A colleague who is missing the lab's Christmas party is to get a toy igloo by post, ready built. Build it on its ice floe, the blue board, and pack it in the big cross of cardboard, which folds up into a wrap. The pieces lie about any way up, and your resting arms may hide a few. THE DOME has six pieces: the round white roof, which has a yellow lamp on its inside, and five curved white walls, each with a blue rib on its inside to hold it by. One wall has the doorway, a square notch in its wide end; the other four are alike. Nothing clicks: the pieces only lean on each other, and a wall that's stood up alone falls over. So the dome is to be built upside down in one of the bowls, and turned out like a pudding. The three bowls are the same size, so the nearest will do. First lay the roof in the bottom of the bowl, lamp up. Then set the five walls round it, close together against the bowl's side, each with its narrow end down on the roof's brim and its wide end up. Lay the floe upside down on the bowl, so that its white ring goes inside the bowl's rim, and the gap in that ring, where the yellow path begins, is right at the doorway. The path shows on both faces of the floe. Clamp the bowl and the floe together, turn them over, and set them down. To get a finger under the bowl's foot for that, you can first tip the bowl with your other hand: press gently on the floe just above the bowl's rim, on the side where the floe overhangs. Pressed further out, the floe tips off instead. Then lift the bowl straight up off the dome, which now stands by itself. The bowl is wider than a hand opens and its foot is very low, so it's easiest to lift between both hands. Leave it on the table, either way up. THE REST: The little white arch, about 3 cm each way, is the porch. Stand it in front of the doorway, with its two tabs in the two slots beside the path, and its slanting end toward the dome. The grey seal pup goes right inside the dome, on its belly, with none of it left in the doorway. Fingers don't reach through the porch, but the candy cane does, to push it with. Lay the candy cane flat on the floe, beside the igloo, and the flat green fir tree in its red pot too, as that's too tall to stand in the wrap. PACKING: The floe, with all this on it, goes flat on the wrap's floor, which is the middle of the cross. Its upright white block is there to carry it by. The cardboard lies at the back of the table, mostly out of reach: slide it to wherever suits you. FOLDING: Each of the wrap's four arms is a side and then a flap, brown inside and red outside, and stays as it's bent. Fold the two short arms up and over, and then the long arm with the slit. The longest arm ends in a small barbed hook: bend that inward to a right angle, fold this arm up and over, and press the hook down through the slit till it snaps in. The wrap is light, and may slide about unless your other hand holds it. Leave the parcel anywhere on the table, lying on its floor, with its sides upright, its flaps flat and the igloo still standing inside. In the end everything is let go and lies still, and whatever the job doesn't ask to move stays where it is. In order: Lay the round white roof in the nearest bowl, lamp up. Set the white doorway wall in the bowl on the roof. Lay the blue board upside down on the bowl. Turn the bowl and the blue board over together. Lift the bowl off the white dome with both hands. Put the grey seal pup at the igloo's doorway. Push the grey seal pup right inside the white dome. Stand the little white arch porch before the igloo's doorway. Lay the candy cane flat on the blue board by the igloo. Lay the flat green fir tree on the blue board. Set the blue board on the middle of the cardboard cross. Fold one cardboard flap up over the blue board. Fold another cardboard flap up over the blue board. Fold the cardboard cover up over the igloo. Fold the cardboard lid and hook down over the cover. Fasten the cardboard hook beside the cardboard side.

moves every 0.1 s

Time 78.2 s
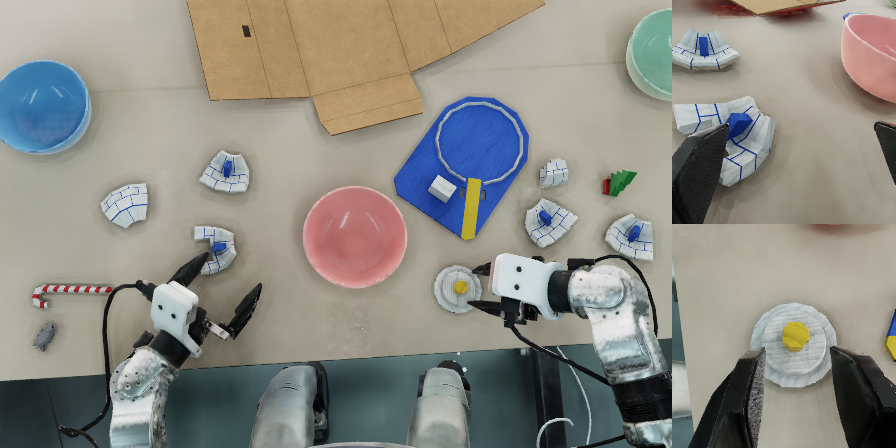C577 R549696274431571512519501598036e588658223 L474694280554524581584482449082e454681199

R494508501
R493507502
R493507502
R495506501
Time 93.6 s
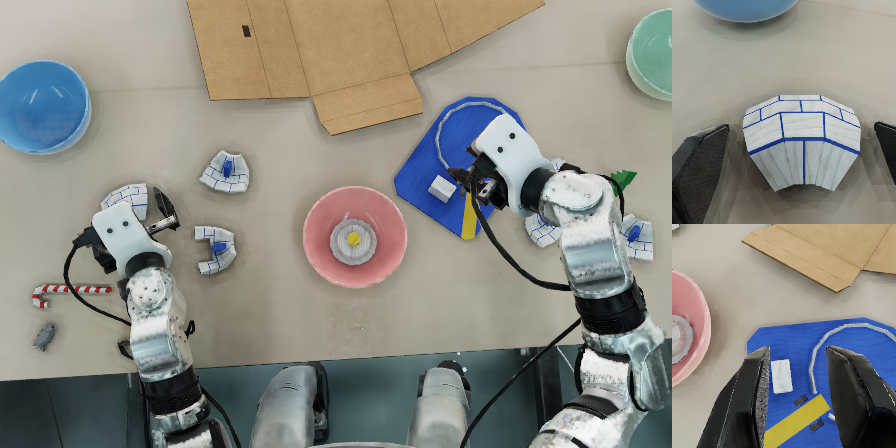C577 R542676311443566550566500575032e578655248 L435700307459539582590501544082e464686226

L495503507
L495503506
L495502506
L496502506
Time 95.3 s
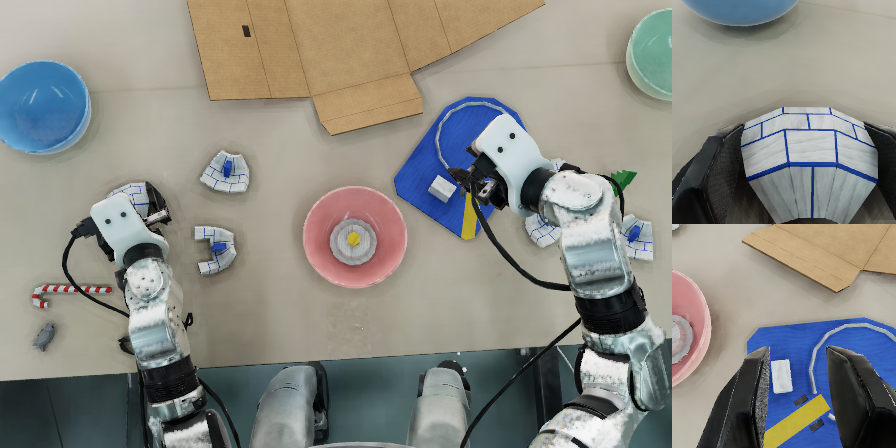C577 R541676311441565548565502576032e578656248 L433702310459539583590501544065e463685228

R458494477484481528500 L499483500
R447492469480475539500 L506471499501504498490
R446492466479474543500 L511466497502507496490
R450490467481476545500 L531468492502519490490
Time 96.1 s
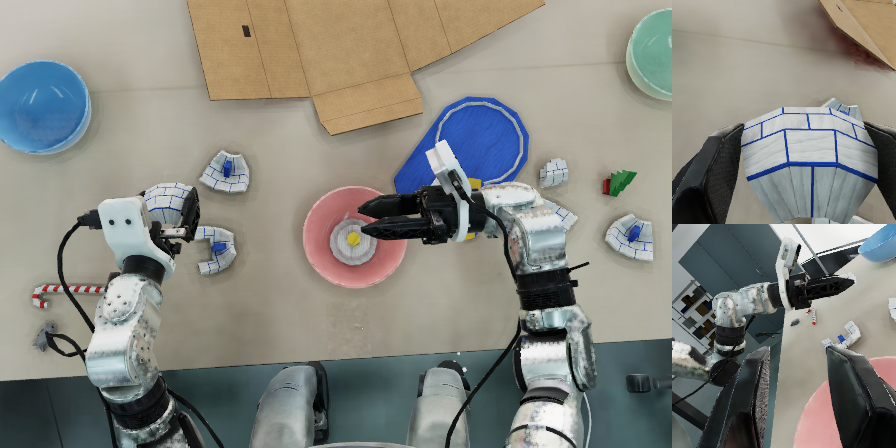C577 R511668290401490491487564576032e565667251 L457683304515540591597477494065e455683227

R494497494497497511500 L569476479500543477490
R499501498 L569474479500542476490
R498501498e505497499 L568475478499542476490
R498502497e505496500 L567477478498541476490
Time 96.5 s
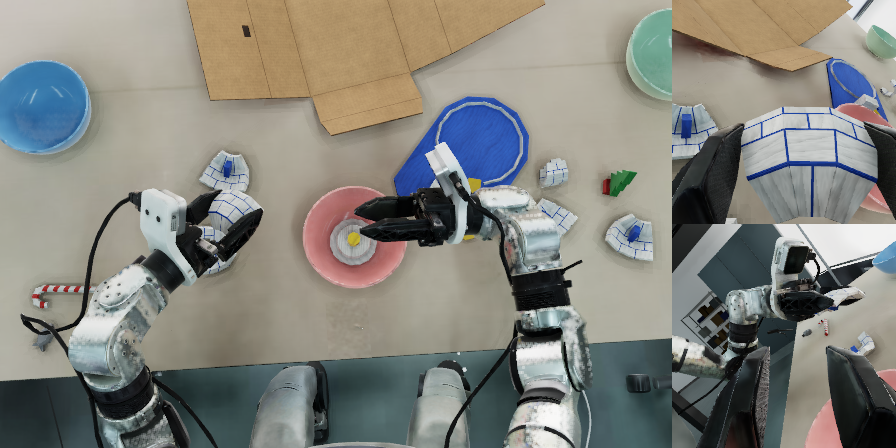C577 R512667290402485491483564575032e565668251 L481674298567527569572453449065e452679231

R497502497 L564477478498539477490
R496501498 L555478481498534479490
R497502498 L548480483498530482490
R497502499 L539483486497524484490
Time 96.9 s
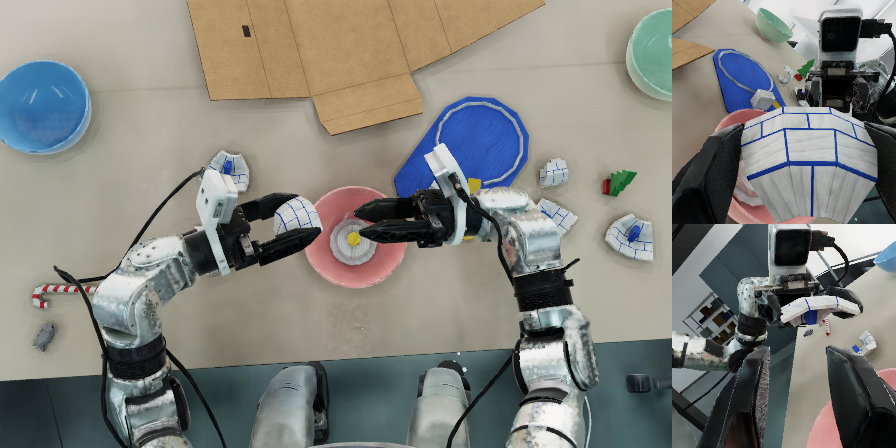C577 R511667289402484490483564575032e566667251 L500667292593510536534440428065e453676238

R497501499 L533485489497520486490
R498501498 L519490493498512491490
R498501498 L508494497500506495490
R498501498 L501496499500502497490
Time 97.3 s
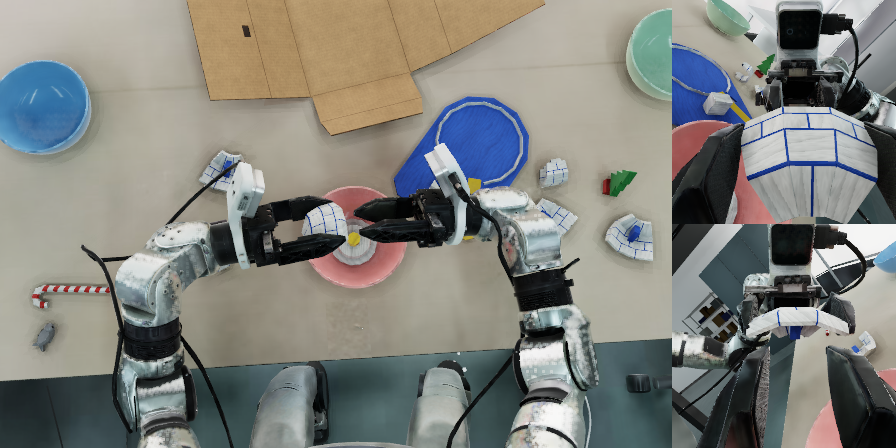C577 R511667290402484491483564575032e566667251 L507665290597502523519436425065e455675242

R497502498 L500495501
R497502498 L499495502
R498502498 L499495502
R497501498 L499495501
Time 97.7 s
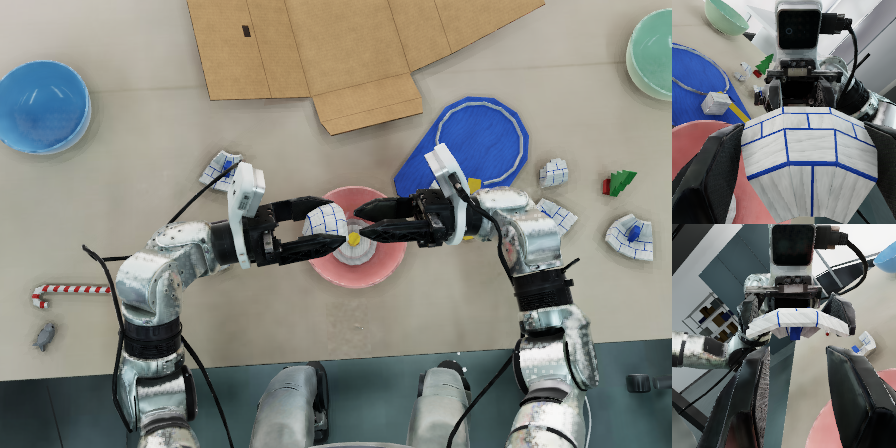C577 R511667290402485491483564575032e566667251 L507665290597502522518436425065e455675242

R497502498 L499495501
R498502498 L499495501
R497501498 L499495501
R497502498 L499495501
R498502498 L499495501
R498502498 L499495501
R497501498 L499495501
R497502498 L499497501
R498502498
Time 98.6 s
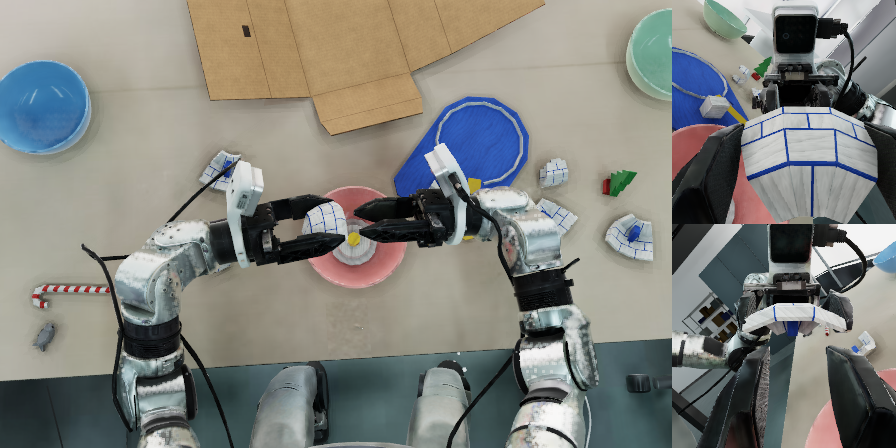C577 R511667290402485491483564575032e566667251 L507664290597501522518436425065e455675242

R498501498
R497502498
R497502498
R498502498
R497501498
R498501498
R497501498
R497502498
R498502498
R489500496
R482500495501500500500
R482499494
R484499495
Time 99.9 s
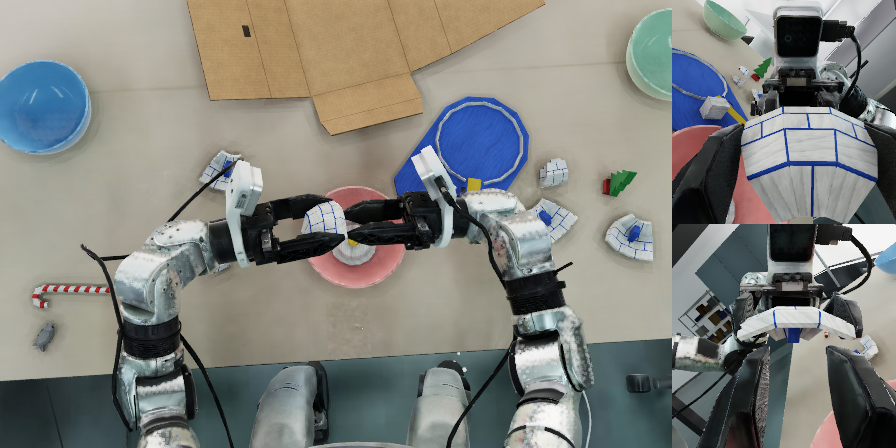C577 R507667289401486491484563576032e565668250 L506664290597500522517436425065e455675242

R485499496
R486499496499499502500
R490500496
R491500496
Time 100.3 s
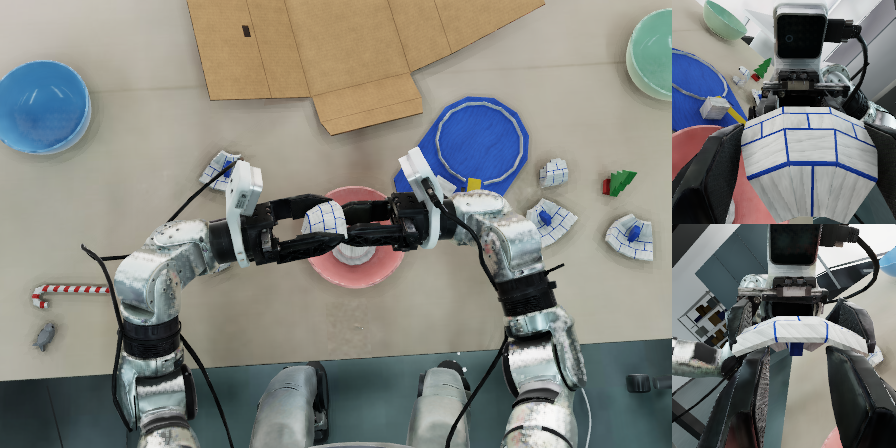C577 R504666288402485491484562577032e563669250 L506664290597500522517436425065e455675242

R490500496
R490499497
R490499497
R490499497
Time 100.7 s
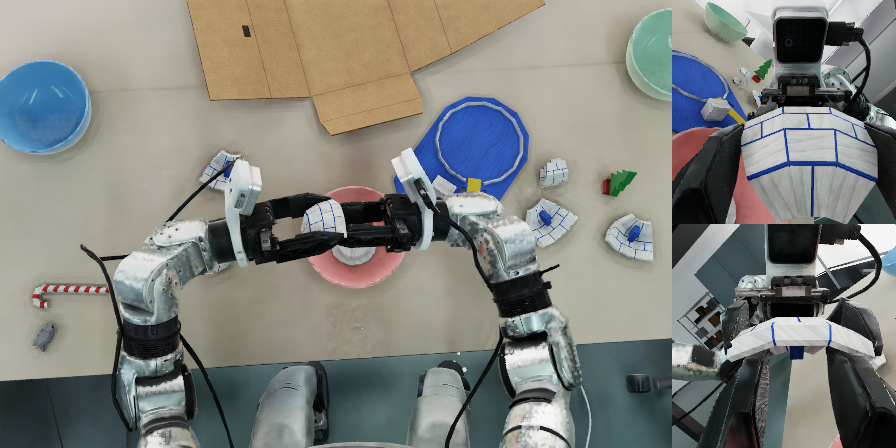C577 R502667288401485491484563576032e562670250 L506664290597500523518437425065e455675242

R491498497
R493498497
R494498497500499501469
R495498497500498501469
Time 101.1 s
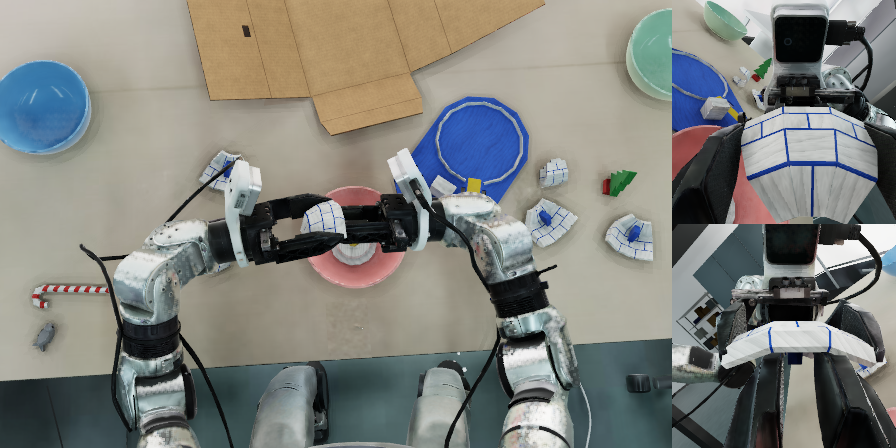C577 R501667288401485492484563576012e562670250 L506664290597500522518436425065e455675242

R496498497500498502484
R496499497500498502494
R496499497500499501494
R496499497500499501494
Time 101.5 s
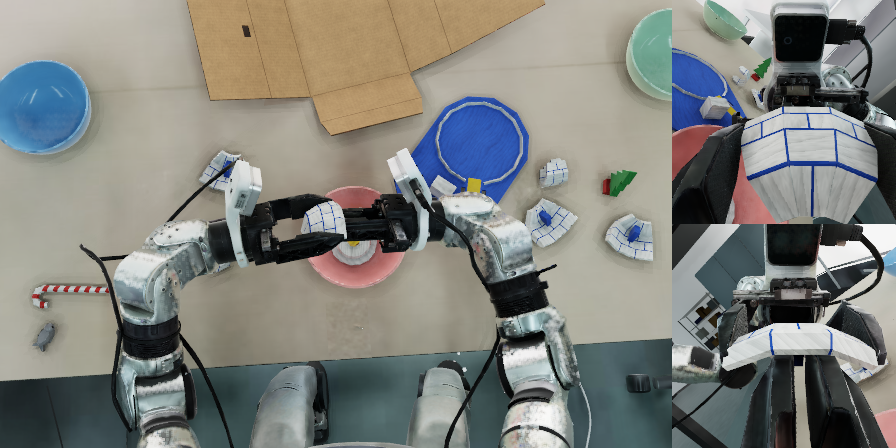C577 R501666288401485492484563576008e562670250 L506664290597500522517436425065e455675242

R496499497
R496499497
R496499497
R496499497
R496499497
R496499497
R496499497
R496500497
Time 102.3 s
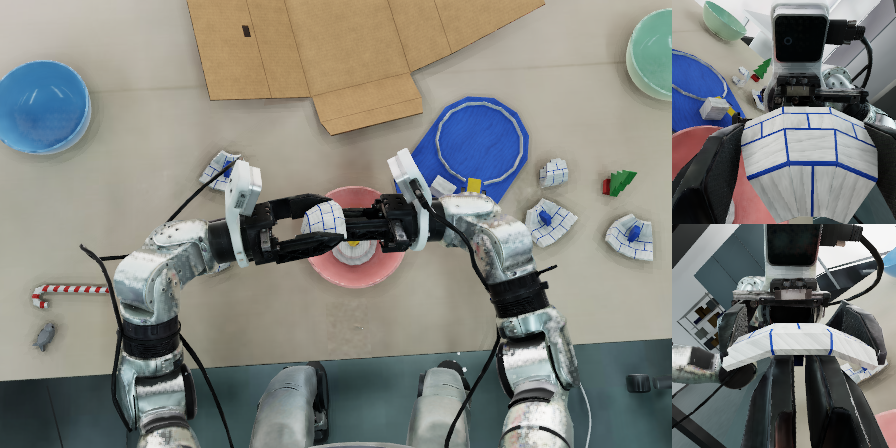C577 R501666288401485492484563576008e562670250 L506664290597500522517436425065e455675242

R496500497 L500500500500499500514
R496499497 L500500500500499500507
R496499497
R499501498
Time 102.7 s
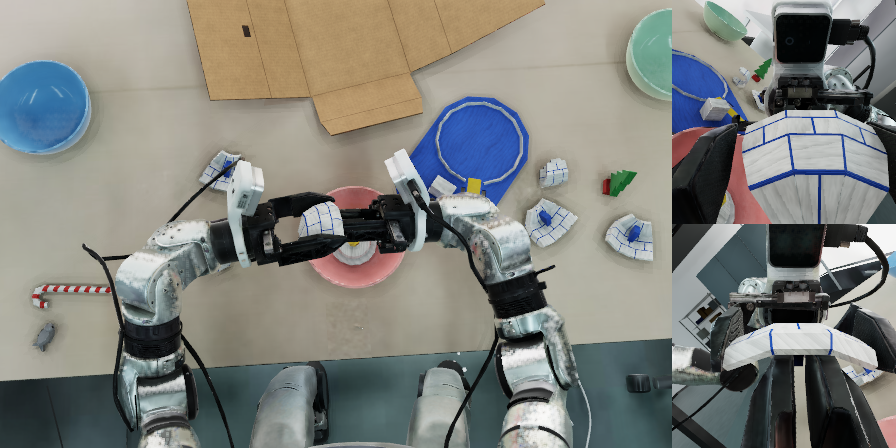C577 R500666288402484491483563576008e561670250 L507664290597500523518437425072e455675242

R499501499
R499501499
R499501499
R499502499 L499500500500500500510
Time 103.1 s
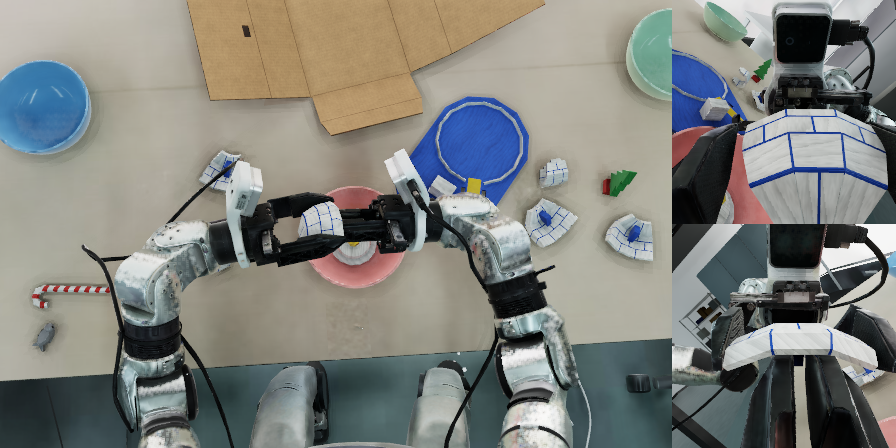C577 R500666288402484491483563576008e561670250 L507664290597500523518436425074e455675242

R499501499 L500501500500500500510
R499502499 L500501500500500500506
R499502499
R499501499
R499501499
R499501499 L499500500
R499501499 L497500500
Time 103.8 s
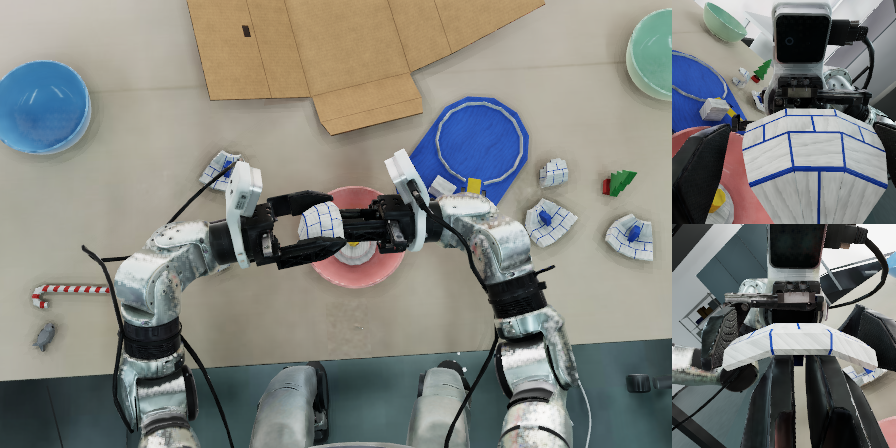C577 R500666288402484491483563576008e561670250 L506664290597500523517436425081e455675242

R499501499 L490501499
R499501499 L484501498
L487500499
L488499499
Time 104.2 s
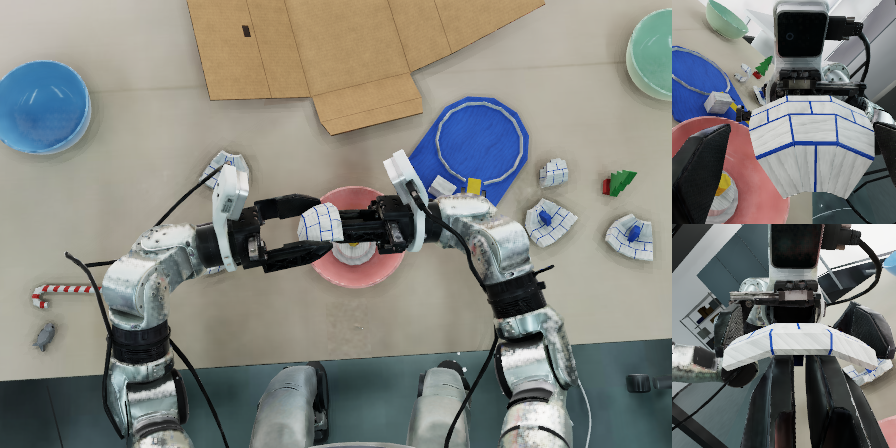C577 R500666287402484491483563576008e561670250 L503664289597501523518436425081e453675241

L488499499
L487499499
L489499499
L490499499
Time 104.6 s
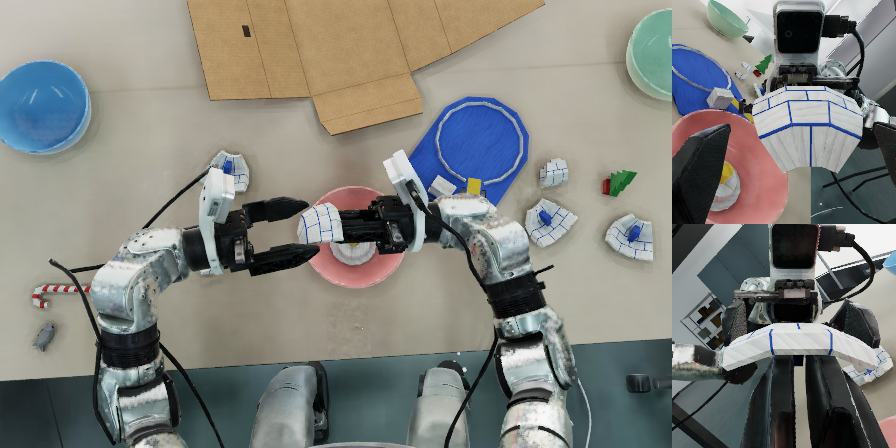C577 R500666287402484491483563576008e561670250 L499664288597500522518436425081e451674239

L490499500
L490499500
L490499500
L493499500
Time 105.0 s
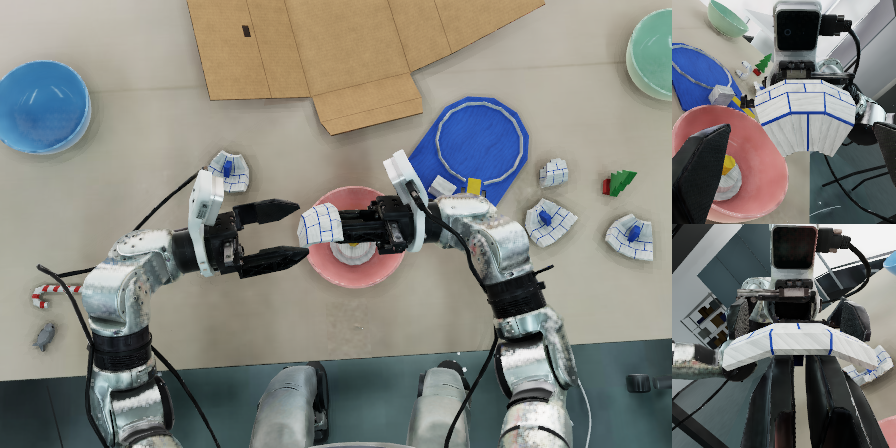C577 R500666287402484491483563576008e561670250 L496664288597500522517436425081e449673238

L496499501
L498499501
L498499501
L498499501
L498500501
L498500501
L498500501
L498499501
L498500501
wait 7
R512494506 L483505504504493514500
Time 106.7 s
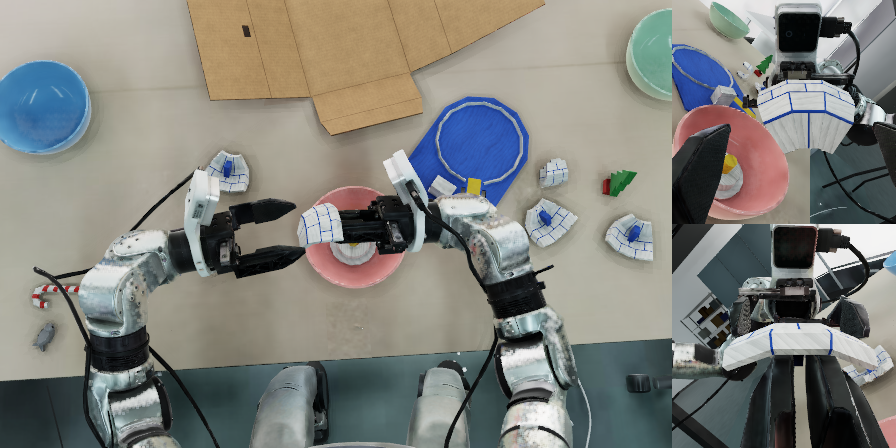C577 R500666287402484490482563576008e562669251 L495664288597502524519437425081e447672237

R523487512 L466511508508487528500
R532483517 L454516509511483538500
R534482518 L452516509512484539500
R534483518 L450516509512485540500
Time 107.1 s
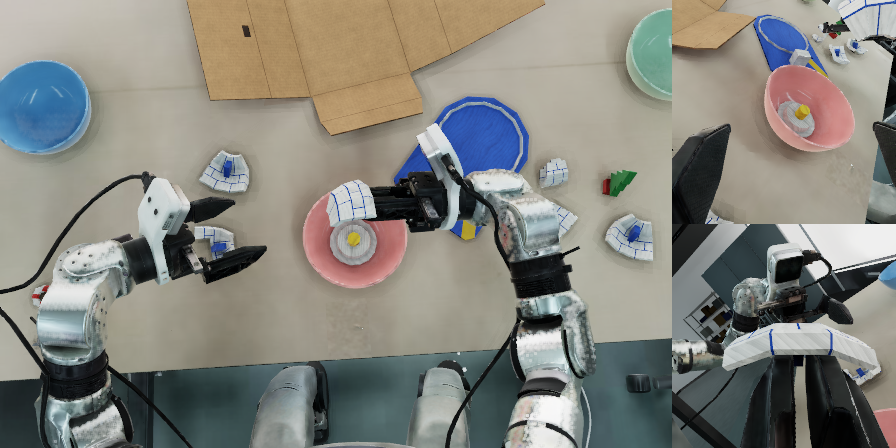C577 R510659293402483489481562576008e564663255 L479670290582538542556462426081e439665233

R535485518 L449515509512486540500
R523495512 L454513507511489535500
R512502506499501497494 L459512506509492531500
R504504501 L475507505506495519500
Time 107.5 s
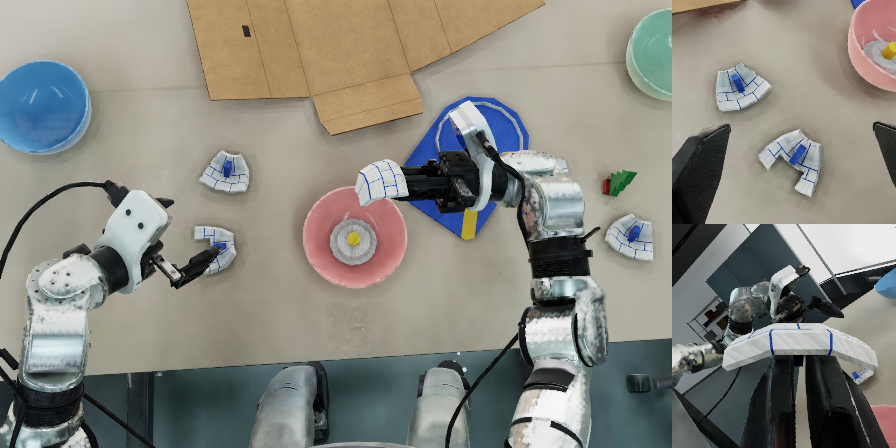C577 R516655297402482490480563575008e565658258 L465675291556562554572495431081e434659228

R502503501 L488503504504497509500
R502503501 L495501502502498503500
R502503501 L496500502
R502503501 L496499502
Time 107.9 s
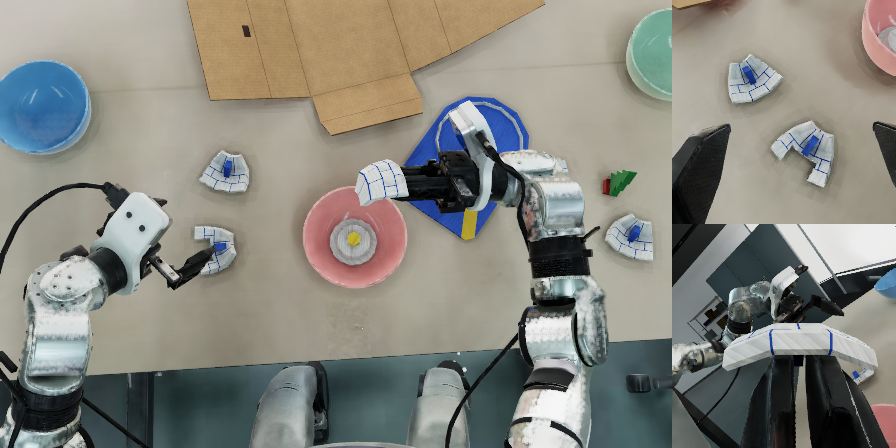C577 R516655297402482490480563575008e565657258 L464676291553564556573499431081e433659227

R502503501 L496499502
R502503501 L496499502
R502502501 L496499503
L496499503
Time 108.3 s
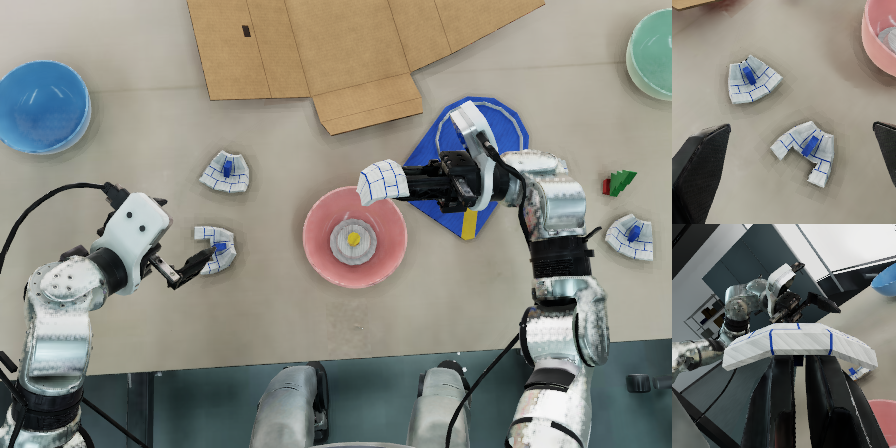C577 R516656297402484490482563576008e565657258 L464675291553564556573499431081e433659227

L496499502
L496499502
L496499503
L496499503
L496499503
L496499503
L496499503
L496499503
L496499503
L496499502
L498499501
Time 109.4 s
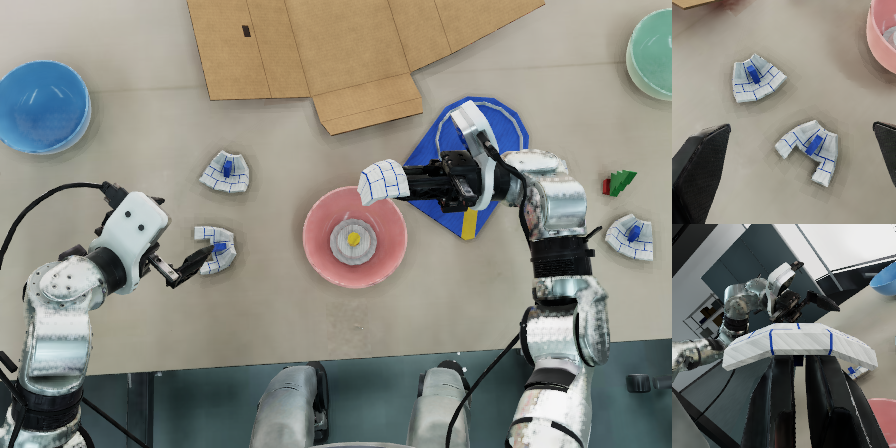C577 R517656297402484490482563576008e565657258 L463675291552564557573500432081e433659227

hold
hold
R499501500501500499494e500501500
R495503500504499497494e499499501
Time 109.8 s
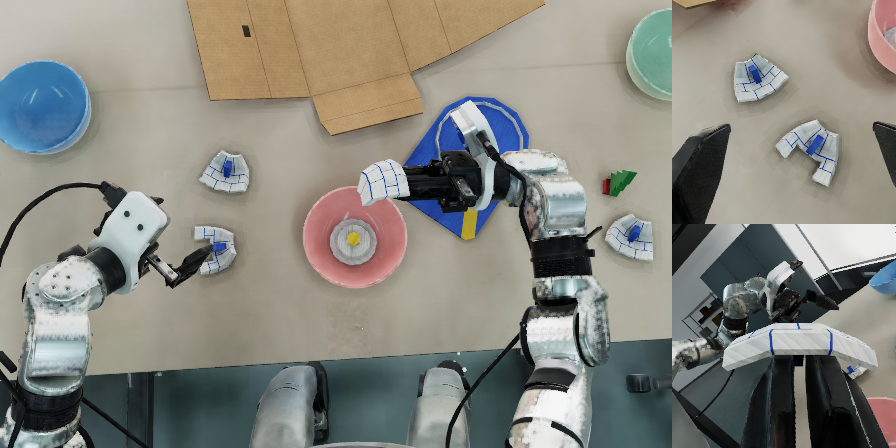C577 R517656297402485490483562576008e565657258 L463675291552564557574500433081e433659227

R491505500509498493494e497497503
R485509499514496489494e495495505
R482513498519494485494e494494506
R479516497523491482494e492492508
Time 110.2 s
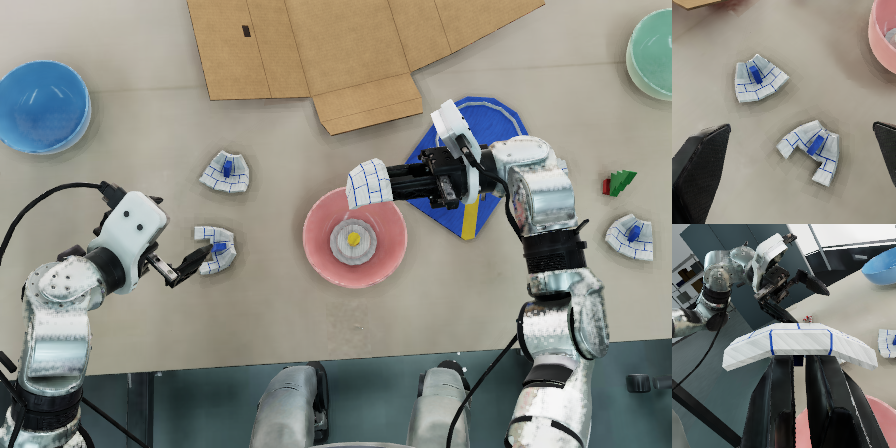C577 R513658297401497485486552584008e564655259 L463675291552564557574500433081e433659227

R477518497527489480494e490490509
R477521496531486478494e489489509
R479522495534483477494e488488509
R481523494537479476494e488487509
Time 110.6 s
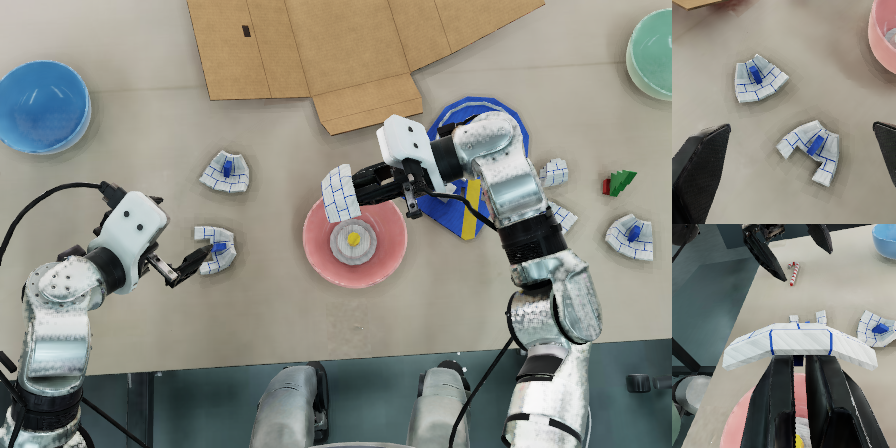C577 R505665295410534473478517596008e560650263 L463675291552564557574501433081e433659227

R484523494538476476494e487486508
R487523493539473476494e487485508
R491523493538470477494e487485507
R495523493536467477494e487484506
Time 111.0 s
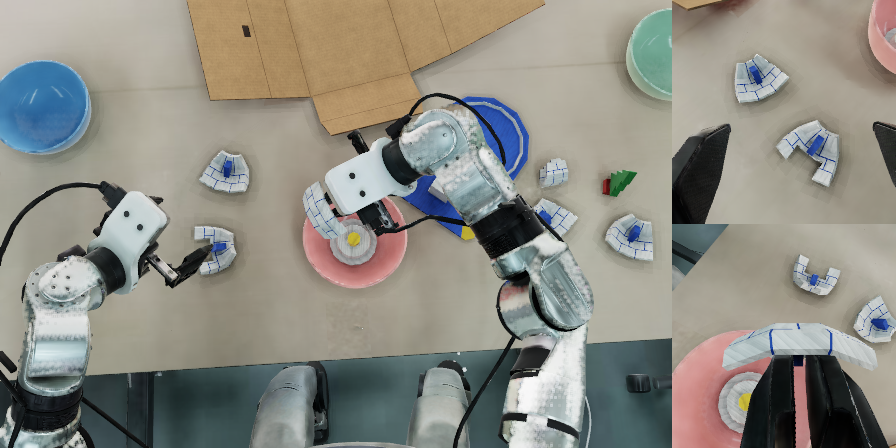C577 R501673292434570472446483582008e556644265 L463675291552564557574501433081e433659227

R499522493533465477494e487484505
R504521494530465478494e488485504
R509520495527465478494e489486503
R512517496523466479494e490486502
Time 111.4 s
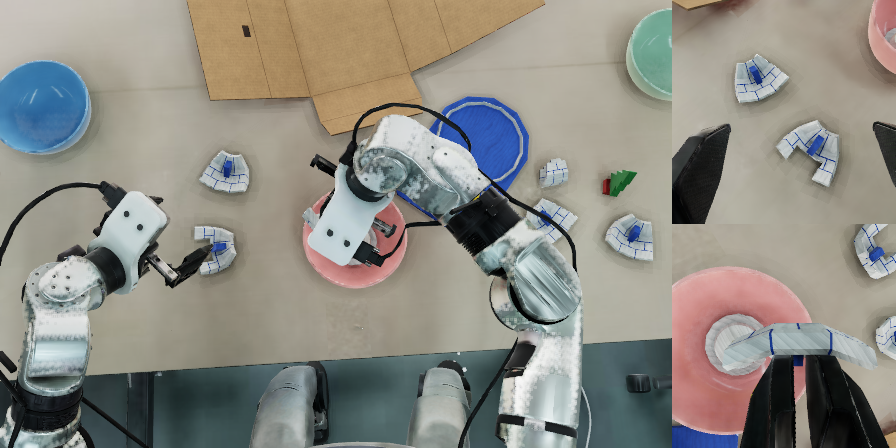C577 R504679291467593482413477543008e551638267 L463675291552564557574501433081e433659227

R515515497519468479494e491487502
R516512498515471481494e492489501
R516510499512475483494e493491500
R514507500509480486494e494492500
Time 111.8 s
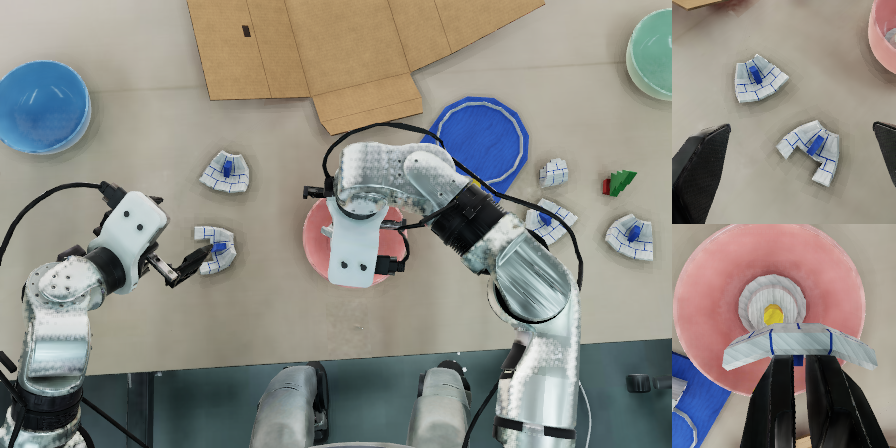C577 R510683291493600494400493507008e549634267 L463675291552564557574501433081e433659227

R511505500506485489494e496494500
R506503500504491493494e497497500
R501502500502495498494e498499500
hold
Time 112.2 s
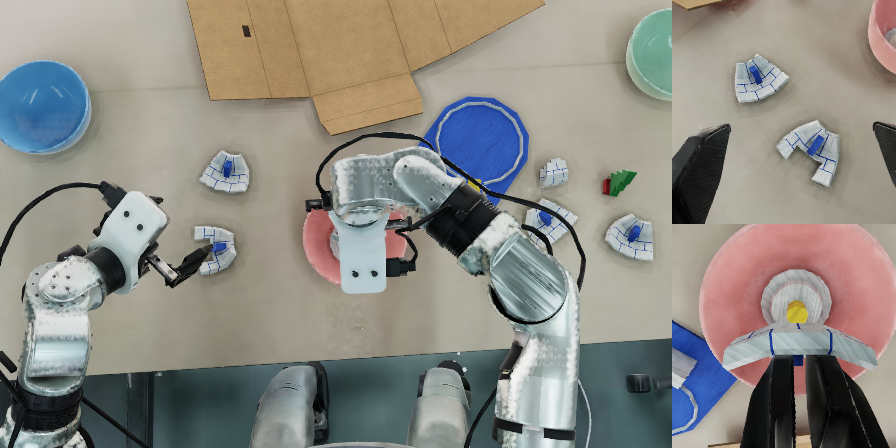C577 R513684291502600499400502495008e548633267 L463675291552564557574501433081e433659227

R498500501
R498499501
R498499501
R499499501
R499499501
R499499501
R499499501
R499499501
R498499501
R498499501
R498499501
R498499501
R498500501
hold
R498500501
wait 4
